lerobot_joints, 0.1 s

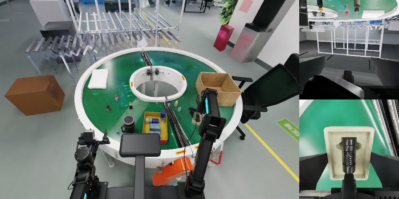R joints -16 132 125 -82 1 -3, 428 -392 113, -1 -1 -100, 26 97 -1, 75. L joints 7 22 4 13 7 -1, 267 267 200, 100 1 -6, -2 100 -1, 83. Camera -124 -8 870, 69 -3 -72, -1 -100 3
{"right_j1.pos": -16.3, "right_j2.pos": 131.7, "right_j3.pos": 124.9, "right_j4.pos": -81.8, "right_j5.pos": 0.8, "right_j6.pos": -2.6, "right_grip.pos": 89, "left_j1.pos": 7.2, "left_j2.pos": 21.9, "left_j3.pos": 4.5, "left_j4.pos": 13.4, "left_j5.pos": 6.5, "left_j6.pos": -1.0, "left_grip.pos": 99}

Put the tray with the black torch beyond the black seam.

{"right_j1.pos": -22.7, "right_j2.pos": 137.9, "right_j3.pos": 128.1, "right_j4.pos": -78.5, "right_j5.pos": -0.1, "right_j6.pos": -7.5, "right_grip.pos": 73, "left_j1.pos": 7.2, "left_j2.pos": 21.9, "left_j3.pos": 4.5, "left_j4.pos": 13.4, "left_j5.pos": 6.5, "left_j6.pos": -1.0, "left_grip.pos": 100}
